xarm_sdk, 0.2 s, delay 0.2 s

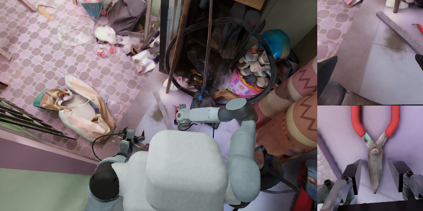R 394 -76 16, 11 1 -99, 10 -99 0, 40. L 292 208 211, 79 -12 -60, -15 -99 1, 101. Camera 3 53 1427, 35 2 -94, 7 -100 1
right.set_servo_cartesian([394.0, -75.8, 16.0, -180.0, -6.1, 5.8])
right.set_gripper_position(333)
left.set_servo_cartesian([292.4, 208.1, 210.7, 179.2, -53.1, -7.9])
left.set_gripper_position(850)

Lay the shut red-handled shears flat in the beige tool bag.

right.set_servo_cartesian([393.4, -80.9, 61.1, -180.1, -6.1, 10.7])
right.set_gripper_position(387)
